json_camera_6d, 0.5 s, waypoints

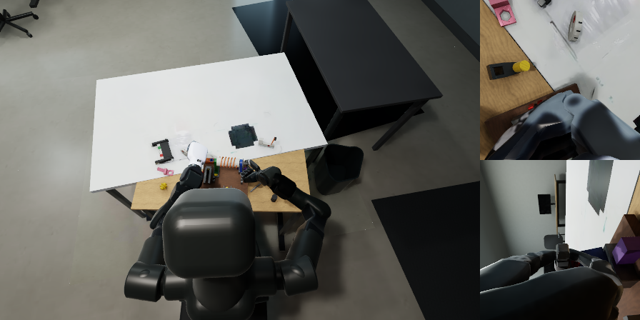R 29 7 1162, -42 -77 48, -1 53 85, 10, tips -22 112 161, -23 144 179, -27 98 112, -46 102 113, -63 103 107. L -202 -17 1116, -14 26 96, 40 -87 29, 13, tips 47 113 157, 49 153 161, 42 111 102, 62 113 95, 77 117 89. Camera 1125, 2 -47 -88
{"right": {"position": [0.029, 0.007, 1.162], "rotation": [0.906, -0.353, 0.232, -0.009, 0.534, 0.846], "gripper": 0.010, "thumb": [-0.022, 0.112, 0.161], "index": [-0.023, 0.144, 0.179], "middle": [-0.027, 0.098, 0.112], "ring": [-0.046, 0.102, 0.113], "little": [-0.063, 0.103, 0.107]}, "left": {"position": [-0.202, -0.017, 1.116], "rotation": [-0.904, -0.426, -0.021, 0.402, -0.868, 0.293], "gripper": 0.013, "thumb": [0.047, 0.113, 0.157], "index": [0.049, 0.153, 0.161], "middle": [0.042, 0.111, 0.102], "ring": [0.062, 0.113, 0.095], "little": [0.077, 0.117, 0.089]}}

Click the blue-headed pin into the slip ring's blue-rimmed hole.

{"right": {"position": [0.029, 0.007, 1.163], "rotation": [0.904, -0.357, 0.236, -0.009, 0.536, 0.844], "gripper": 0.000, "thumb": [-0.022, 0.111, 0.162], "index": [-0.023, 0.144, 0.179], "middle": [-0.027, 0.098, 0.112], "ring": [-0.046, 0.102, 0.113], "little": [-0.063, 0.103, 0.107]}, "left": {"position": [-0.136, -0.023, 1.109], "rotation": [-0.727, -0.652, -0.217, 0.541, -0.738, 0.404], "gripper": 0.000, "thumb": [0.047, 0.113, 0.157], "index": [0.049, 0.153, 0.161], "middle": [0.042, 0.111, 0.102], "ring": [0.062, 0.113, 0.095], "little": [0.077, 0.117, 0.089]}}
